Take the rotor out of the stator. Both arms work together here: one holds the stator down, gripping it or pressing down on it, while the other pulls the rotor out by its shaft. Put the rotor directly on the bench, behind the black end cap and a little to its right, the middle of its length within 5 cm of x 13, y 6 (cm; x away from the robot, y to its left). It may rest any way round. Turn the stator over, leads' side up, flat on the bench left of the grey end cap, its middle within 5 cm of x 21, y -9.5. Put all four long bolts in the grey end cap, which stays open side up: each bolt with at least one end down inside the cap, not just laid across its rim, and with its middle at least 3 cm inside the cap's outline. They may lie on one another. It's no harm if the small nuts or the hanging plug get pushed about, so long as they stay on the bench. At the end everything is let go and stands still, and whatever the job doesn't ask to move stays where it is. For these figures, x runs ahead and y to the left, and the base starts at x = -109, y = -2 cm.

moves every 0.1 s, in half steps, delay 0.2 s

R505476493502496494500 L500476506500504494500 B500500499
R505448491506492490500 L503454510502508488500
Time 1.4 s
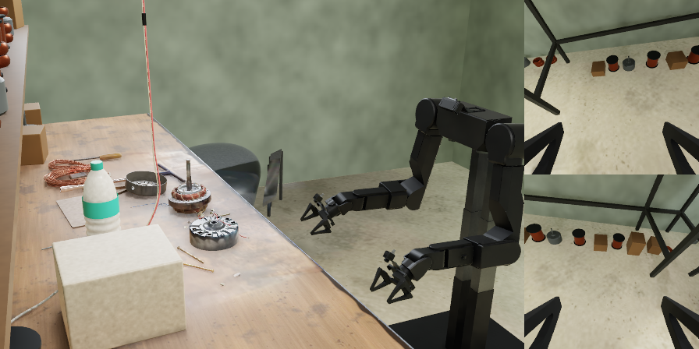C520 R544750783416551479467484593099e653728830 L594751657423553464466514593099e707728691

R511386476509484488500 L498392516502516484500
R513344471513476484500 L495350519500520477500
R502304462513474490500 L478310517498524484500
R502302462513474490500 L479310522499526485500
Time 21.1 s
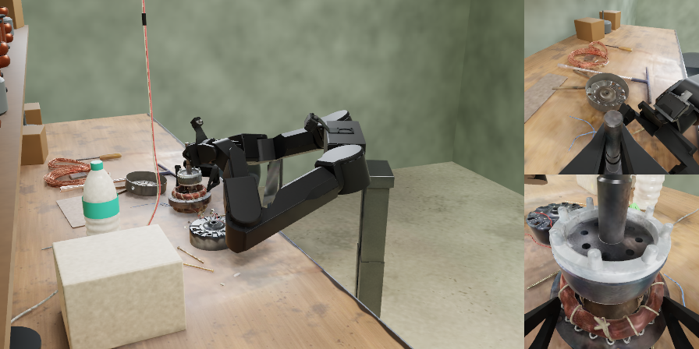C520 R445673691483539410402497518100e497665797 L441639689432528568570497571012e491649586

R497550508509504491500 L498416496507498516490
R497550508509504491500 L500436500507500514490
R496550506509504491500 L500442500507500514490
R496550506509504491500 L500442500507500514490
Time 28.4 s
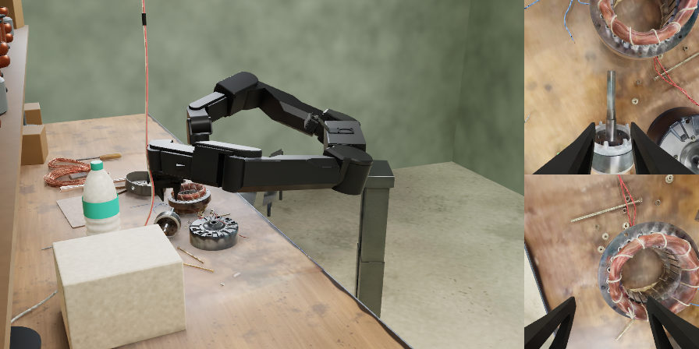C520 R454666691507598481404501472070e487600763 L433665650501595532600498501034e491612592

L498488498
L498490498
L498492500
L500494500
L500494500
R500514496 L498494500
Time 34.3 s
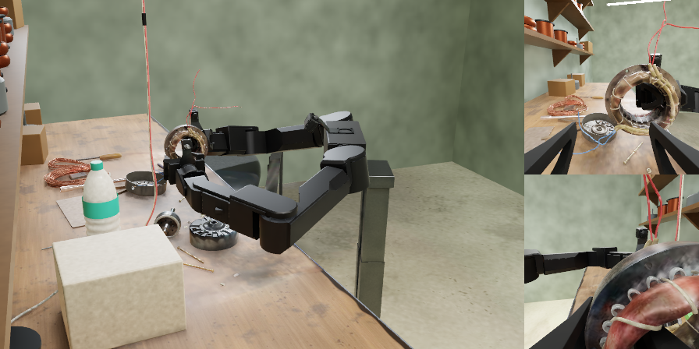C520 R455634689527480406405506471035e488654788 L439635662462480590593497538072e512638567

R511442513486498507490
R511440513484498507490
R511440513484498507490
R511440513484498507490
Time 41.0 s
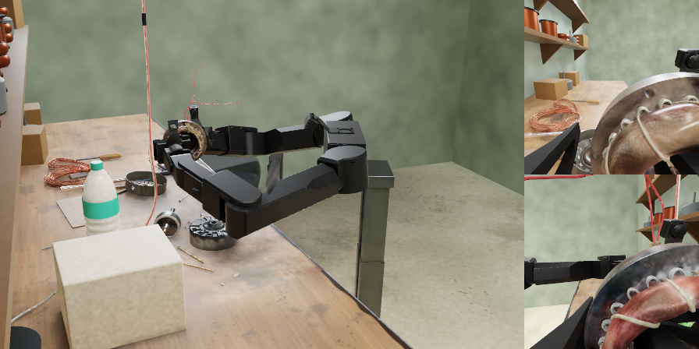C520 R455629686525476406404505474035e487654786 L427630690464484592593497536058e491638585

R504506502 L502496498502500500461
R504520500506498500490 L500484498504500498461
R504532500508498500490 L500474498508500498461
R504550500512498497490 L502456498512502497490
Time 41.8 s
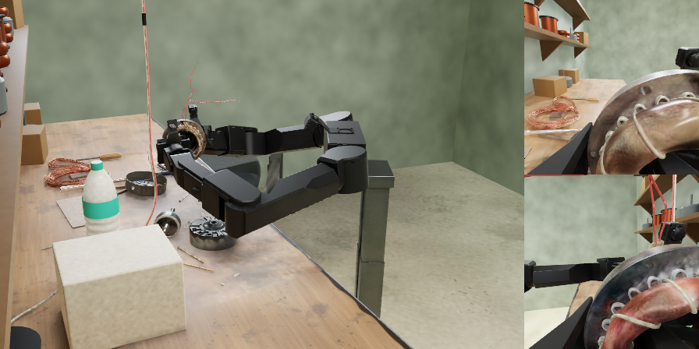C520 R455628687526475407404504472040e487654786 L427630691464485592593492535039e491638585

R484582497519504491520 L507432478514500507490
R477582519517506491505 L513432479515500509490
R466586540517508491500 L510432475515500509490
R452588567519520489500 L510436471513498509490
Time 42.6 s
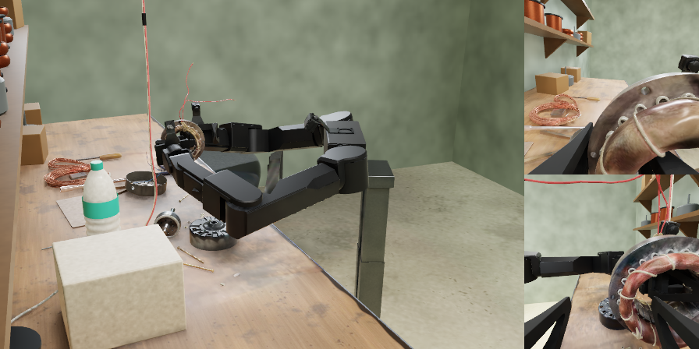C520 R451631701517481403402504482078e493652795 L425631688460487591592489538039e492638584

R471618520565520488491e520468529 L505452478492488493490e519480481
R473612520568520490487 L499450476485482489490e517470483
R471610524563520488492 L497442476485482489490
R472616530567520486487 L497436478483482489490
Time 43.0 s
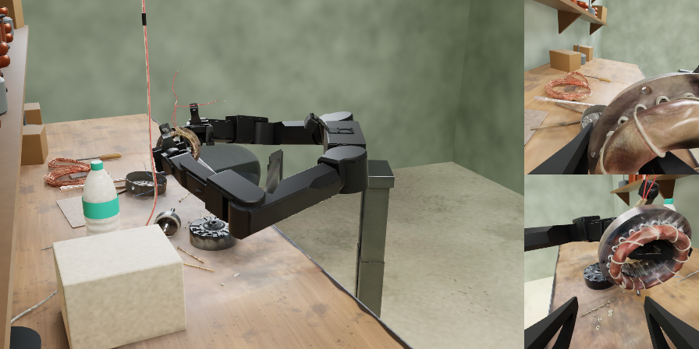C520 R447641704503514401400508498062e497645802 L421640683449510585583481552039e494636582

R468616532567522486492 L491442479481480487490
R472614534565522488487 L489450483479480487490
R474614538563522488492e496480492 L485456485479480485490
R476616538565520488487e489486485 L484454495479482485490
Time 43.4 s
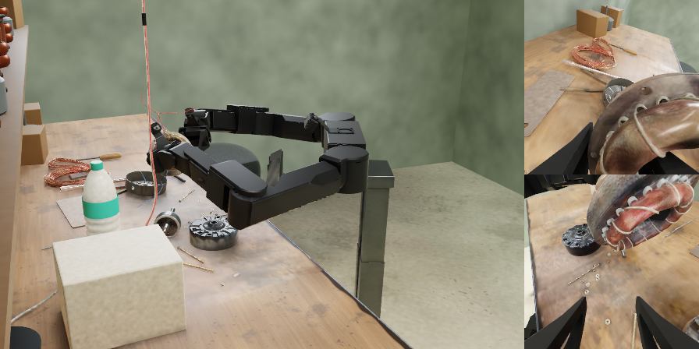C520 R442650706492550414401508514045e497636802 L416645676440539569567478571039e493629583

R476614536565520486491 L478450497479480485490
R480614527557516487487 L467448488479476485490
R482614529551516489492 L463450480477476485490
R486626535541514487500 L461454478477476485490e481450551
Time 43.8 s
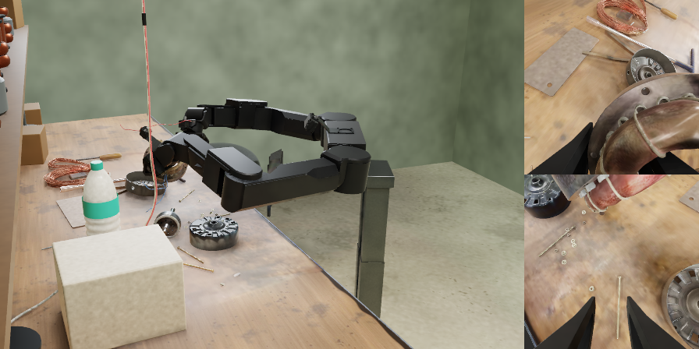C520 R438660709484577438404502527027e495630799 L414652673443567548551484584039e490621590

R494628532531510488500 L457456481477474485490e479454557
R496628532523508489500 L455460485477474485490
R500628532517506487500 L453458481475474485464
R504624532515506485500e494556500 L455456479477472485465
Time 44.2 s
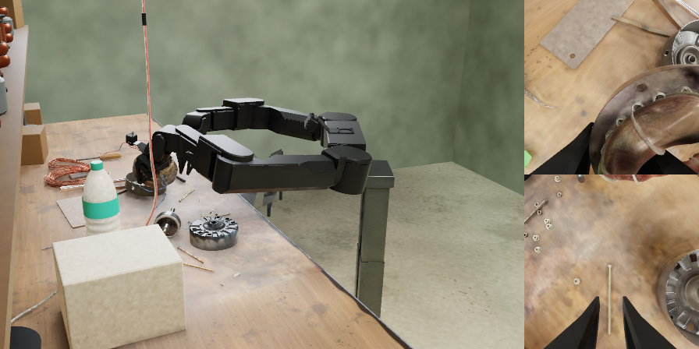C520 R436668710480584450405496531023e493630796 L409659668456587520535496594035e484614603

R504614534515508485500e496550502 L450454475477472489465
R504590530513508487500 L453452477482476493465
R502572530515506489500 L459452478486478495490
R502568530513506489500 L467446484490482499490e504458560
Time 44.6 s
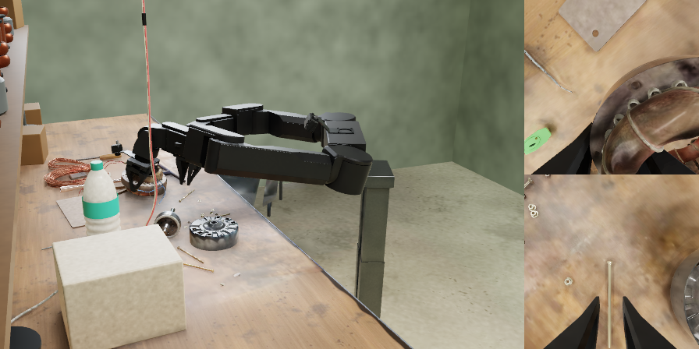C520 R436677710482585451405498532023e492633795 L404664664472596494521512597035e479610619

R500568530513506489500 L469444488494486502490e507456552
R502568530513506489500 L475436489498492508490
R500568530513508489500 L480432493505492514490
R500568530513508489500 L486432497507496512490
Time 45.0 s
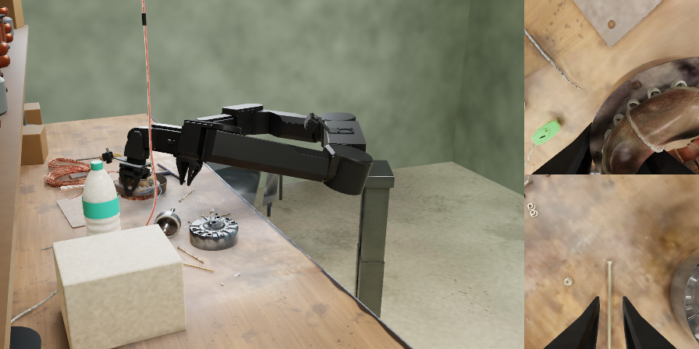C520 R436677710482585451405498531023e492634795 L401666662480597484516520597035e477608629

R502568530513506489500 L486434499505498512490e516462503
R502568530513506489500 L486436497507496512490e516464503
R502568530513506489500 L484432493503496514490
R502568530513506489500 L484432497507496514490
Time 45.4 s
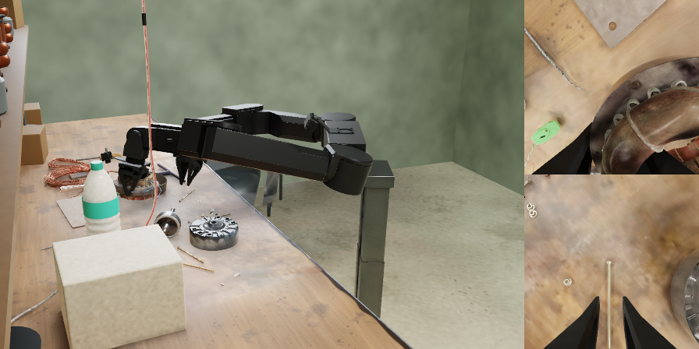C520 R436677710482585451405498532023e492634795 L401666662481597484515519597035e477607631

R500568530513506489500 L486434499507498512490
R500568530513506489500 L486436499507498512490
R500568532513508489500 L486436499507496512490
R500568530513508489500 L486436499507496512490
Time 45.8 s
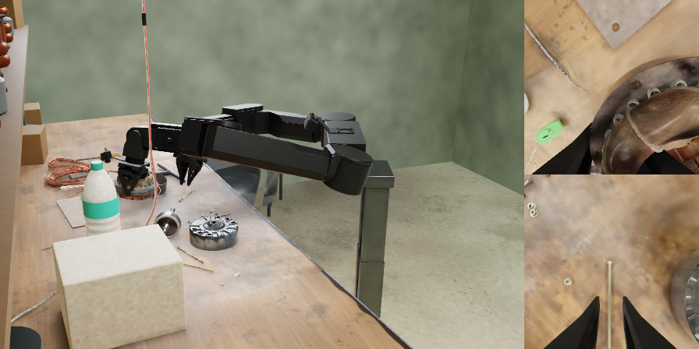C520 R436677710482585451405498531023e492634795 L401666662480597484515520597035e477606631

R500568530513506489500 L486436499507496512490
R502568530513506489500 L486436499507496512490
R500568530513508489500 L486436499507496512490
R500568532513508489500 L486436499507496512490
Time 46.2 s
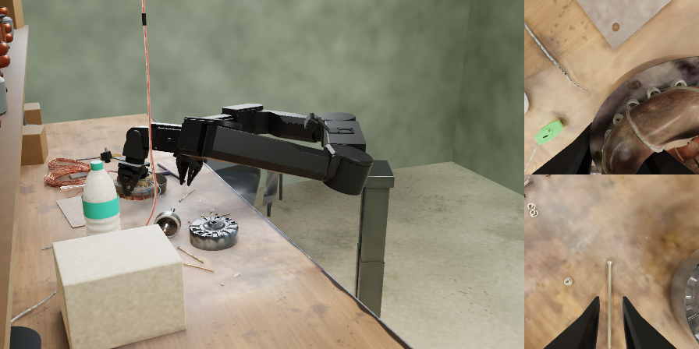C520 R436677710482585451405498531023e492634795 L401666661480597484515520597035e477606631

R502568530513506489500 L486436499507496512490
R502568530513506489500 L488444499505498512490
R500568530513506489500 L494466500504498506490
R500568530513506489500 L500494502
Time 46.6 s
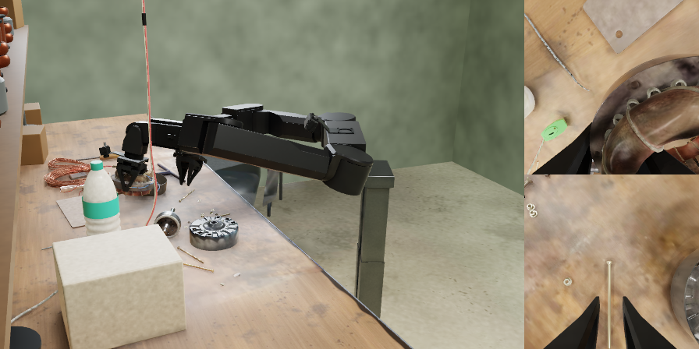C520 R436677710482585451405498532023e492634795 L399659661476596485513519597035e478604631

R500568530513508489500 L500506500
R500568530513508489500 L500508498
R502568530513506489500 L500508498
R502568530513506489500 L500508498
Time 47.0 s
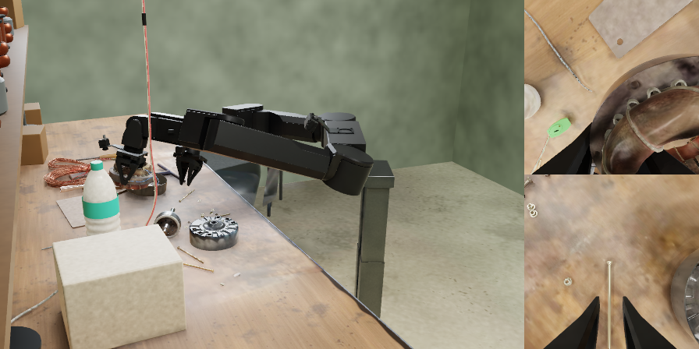C520 R436677710482585451405498532023e492634795 L399657661475596485512518598035e479602631

R502568530513506489500 L500508498
R500568530513506489500 L500508498
R500568530513506489500 L500508498
R500568532513508489500 L500508498
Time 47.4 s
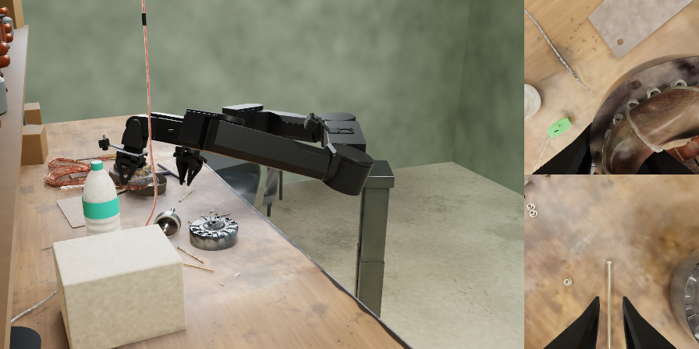C520 R436677710482585451405498531023e492634795 L399657661475596485512518598035e479602631

R500568530513508489500 L500508500
R502576536517506487500 L500520500
R507582542519506485500 L500530500
R507598550521508483500 L504558502
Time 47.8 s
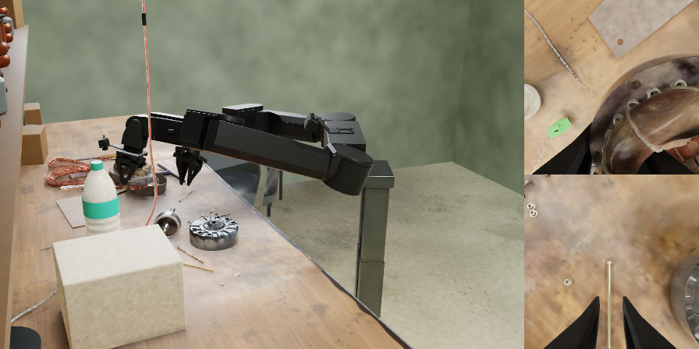C520 R436677710482585451405498531023e492634795 L399657661474596486512518598035e479603631

R507610556523510481500 L506578504500502494490
R507622554523510481500 L512588503499504490490
R505624548519508485500 L510588501502504492490
R503612544517508487500 L510574499502502494490
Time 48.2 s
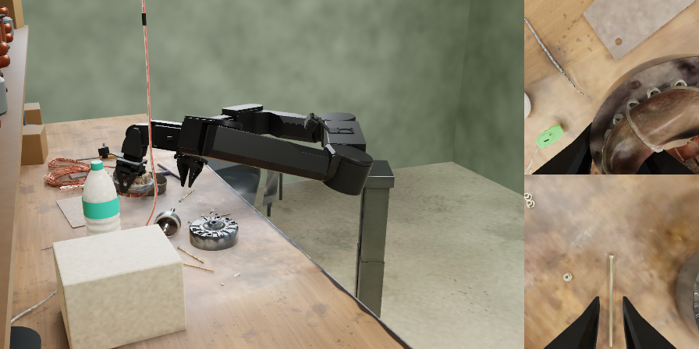C520 R437681712485588454405499531023e492635795 L398668662476596486512518598035e477608631

R505602544517510485500 L508562498
R503596544517510487500 L508550500
R503596544515510487500 L508544504
R505596544515508485477 L510540503
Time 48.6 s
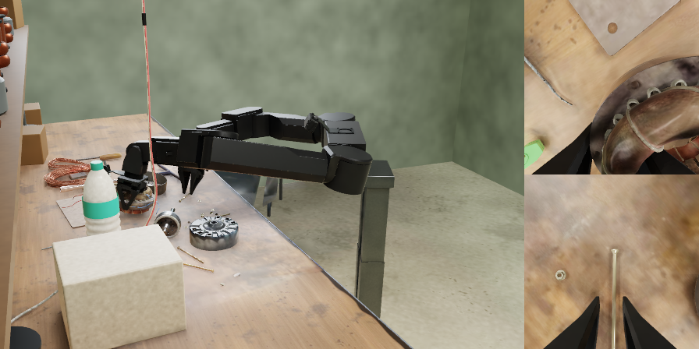C520 R438686712485588455405499530023e492637795 L399679661477596486512517598035e475614630

R505596546517508487477 L510538503
R501590546517510487491 L512544505502504494490
R503590546517510487500 L516554505501504490490
R503590546517510485500 L520568505501504488490
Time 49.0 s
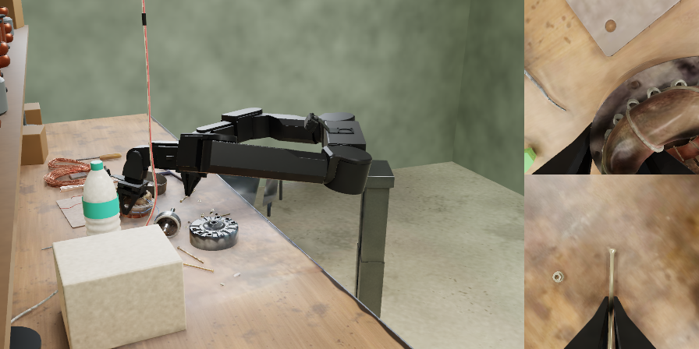C520 R438687711485587454404499529005e492638795 L398681661476596487511516598035e474615630

R503590546517510485500 L522582507501502486490
R503566546517512485496 L522584505499502486531
R501544548517512485496 L522582503497504488531
R487494553519518487496 L528568506495504488528
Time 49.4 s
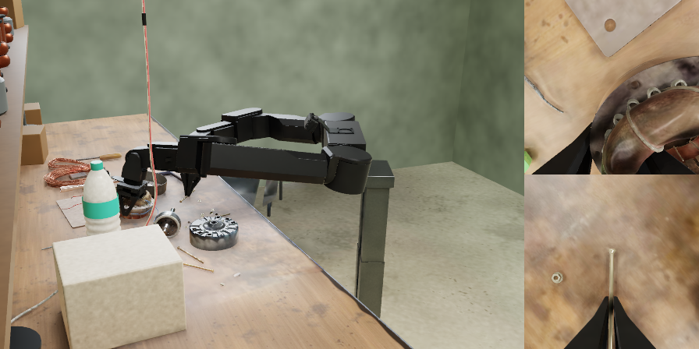C520 R438687711485587454405500530005e492637795 L397682661477597491511512599037e474616629

R473454558519524489496e506468506 L537560510493506484508
R455424557516528495496e504452500 L539518514493508486500
R445424553512534493496 L539480516493508490500
R421458555517536491496 L541452512494510496500
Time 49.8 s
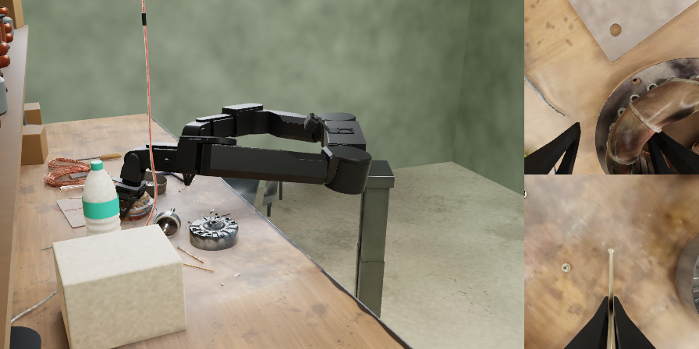C520 R437675715486590459407502537005e492632795 L397682661477597490508512599064e475616628

R403482550515536491496 L542452502494510498500
R379524549513540487496 L561474478496512494495
R363548555513542487496e456484409 L570486462498512494495
R377562558515538485496e460488408 L588494440500514494485
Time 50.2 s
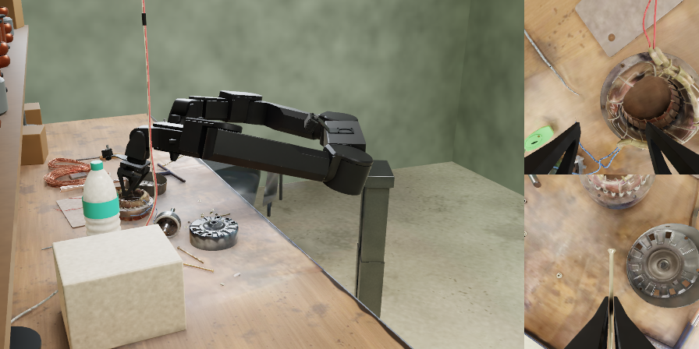C520 R421656717478591464415500553005e489621786 L402662662472595491511513599063e480604622

R398564567519536487496 L602502431500518496488e563472386
R434560566515530489496 L613510420502520496483e578482373
R464560567515522489496 L616514412498522494489
R484560561515514489496 L614534408500522494483
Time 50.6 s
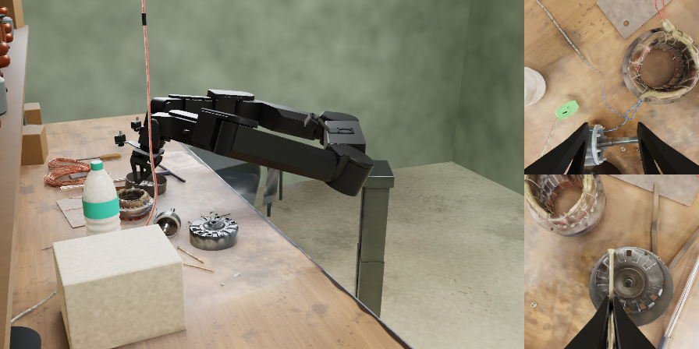C520 R404657717475591468423501563005e484618773 L416649648465594498517509598042e493597602

R488560559515514489496 L606546407500520496489
R491560553515514489496e500496494 L600560405502520494492
R491560553515514489496e499494492 L592568404504518494500
R490558561519512491496 L584584398504516494500
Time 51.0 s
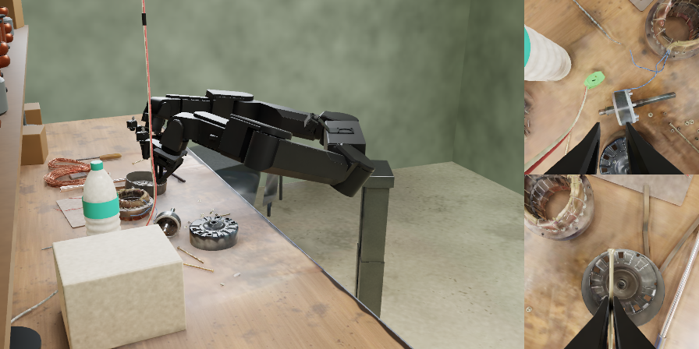C520 R403657717476591466423503564005e483617771 L433645628460592506528506596024e514600578

R490554555515512491496 L577594397504516496500
R490556555515514491496 L573608397504516494500
R490556555515514491496 L571612397506516494500
R491556553515512491496e498500494 L562614412505512492500
